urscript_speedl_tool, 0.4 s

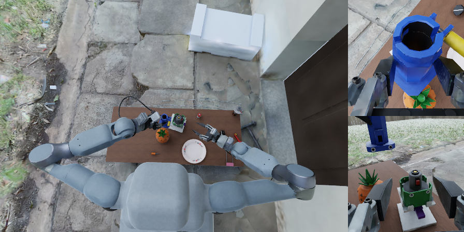R 132 1152 306, -83 17 53, 54 0 84, 54. L -63 1090 336, 60 71 37, 53 -1 -85, 44. Camera 1529, 0 95 31, 100 0 0

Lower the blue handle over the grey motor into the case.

speedl(in_tool([-0.001, -0.001, 0.000, 0.00, 0.00, 0.00]), a=5) # right
rq_move(118) # right
speedl(in_tool([0.052, 0.014, 0.129, -0.10, 0.01, 0.11]), a=5) # left
rq_move(175) # left
